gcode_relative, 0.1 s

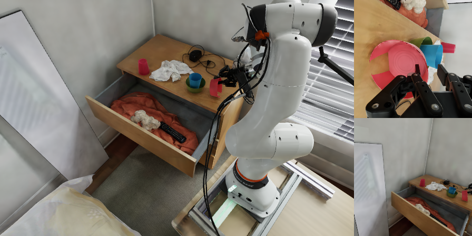R 423 -354 109, 75 39 -54, 49 24 84, 38. Camera -41 436 888, 44 -44 -78, -71 -70 0

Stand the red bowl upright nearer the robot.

G91 G1 X0.0 Y0.4 Z0.6 A0.0 B0.0 C0.0 S0.0
